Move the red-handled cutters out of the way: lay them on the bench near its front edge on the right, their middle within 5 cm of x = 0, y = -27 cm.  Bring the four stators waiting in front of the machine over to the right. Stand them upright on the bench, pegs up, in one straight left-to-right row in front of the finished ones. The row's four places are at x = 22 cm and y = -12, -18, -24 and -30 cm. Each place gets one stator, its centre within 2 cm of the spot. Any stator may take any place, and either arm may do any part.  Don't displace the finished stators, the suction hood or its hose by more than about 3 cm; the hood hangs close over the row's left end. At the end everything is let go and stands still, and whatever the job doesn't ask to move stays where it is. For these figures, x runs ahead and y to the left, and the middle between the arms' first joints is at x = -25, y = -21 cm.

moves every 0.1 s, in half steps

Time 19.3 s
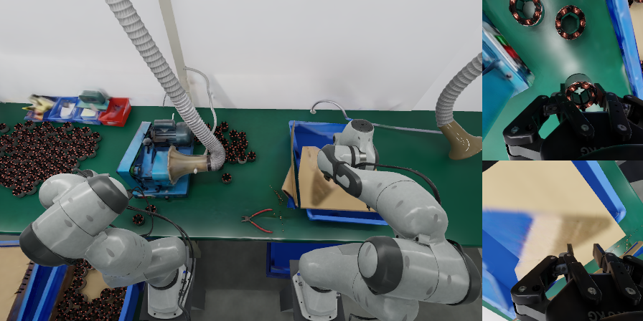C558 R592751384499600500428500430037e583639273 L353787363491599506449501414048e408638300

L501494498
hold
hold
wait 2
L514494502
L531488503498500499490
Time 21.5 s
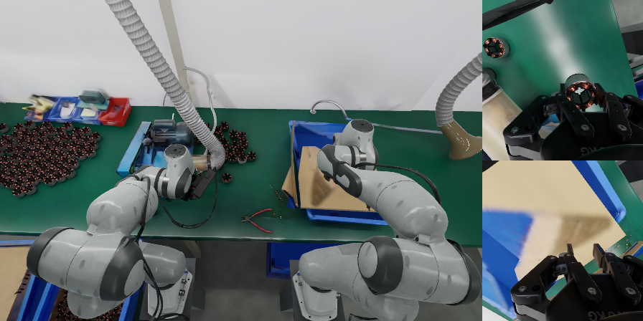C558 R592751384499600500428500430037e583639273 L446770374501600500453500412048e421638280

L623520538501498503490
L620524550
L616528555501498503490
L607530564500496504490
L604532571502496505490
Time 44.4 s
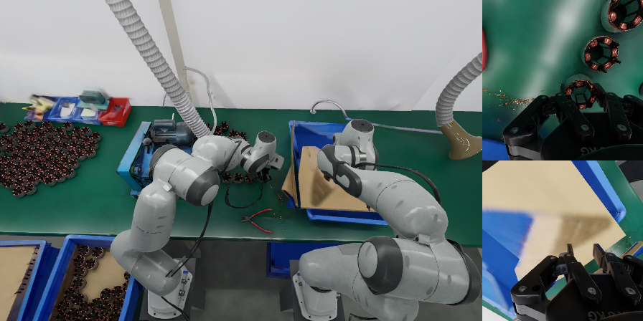C558 R592751384499600500428500430037e583639273 L522800408500600500459500591048e457663340

L499520502
L499516502
L501512503
hold
hold
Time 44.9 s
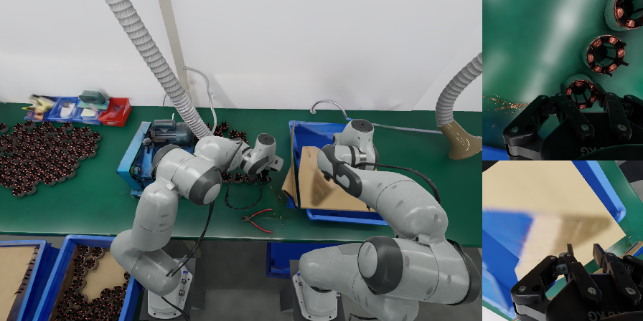C558 R592751384499600500428500430037e583639273 L522803408500600500459500591048e458665341

hold
hold
L499498502500500500515
L499498502500500500515
L498482499500500500515
L499468497500500500508
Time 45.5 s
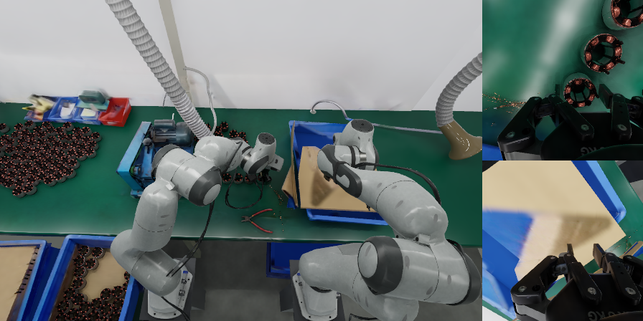C558 R592751384499600500428500430037e583639273 L522801408500600500459500591063e457663340

L497436488
L498418481
L491404463
L484402449
L479422444
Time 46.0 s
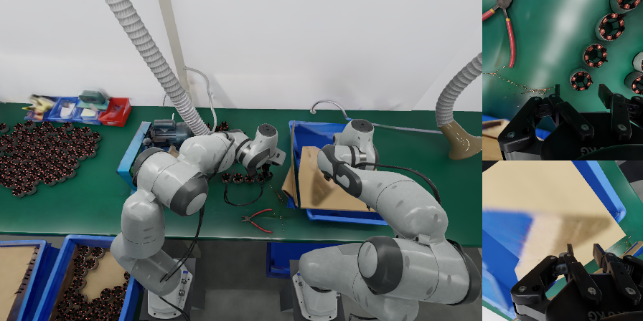C558 R592751384499600500428500430037e583639273 L520778401500600501459499591063e450652329

L481440450
L487468466
L494478475
L497490488
L498498495
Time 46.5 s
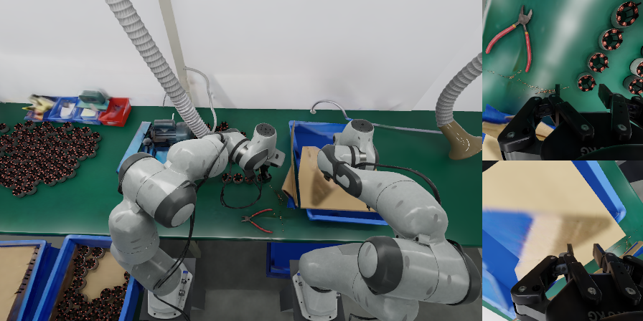C558 R592751384499600500428500430037e583639273 L518771395500600501459499591063e445646321

L499502497
hold
hold
hold
hold
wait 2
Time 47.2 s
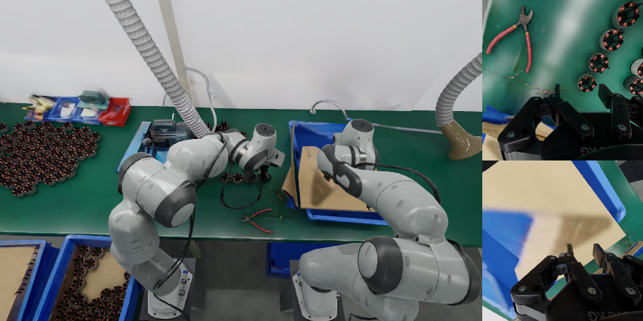C558 R592751384499600500428500430037e583639273 L518771395500600500459500591063e445646321

hold
hold
hold
hold
hold
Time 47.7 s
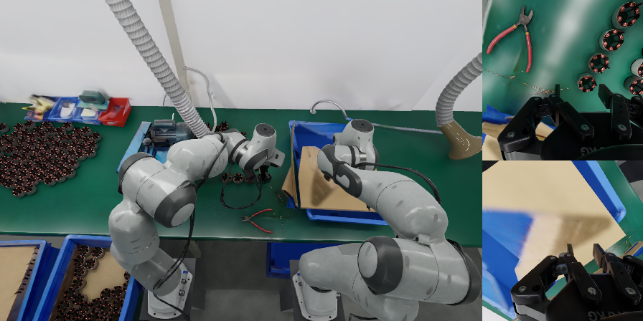C558 R592751384499600500428500430037e583639273 L518771395500600500459500591063e445646321

hold
hold
hold
hold
hold
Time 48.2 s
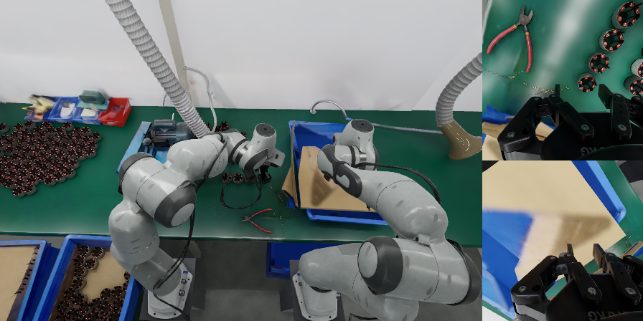C558 R592751384499600500428500430037e583639273 L518771395500600500459500591063e445646321

done
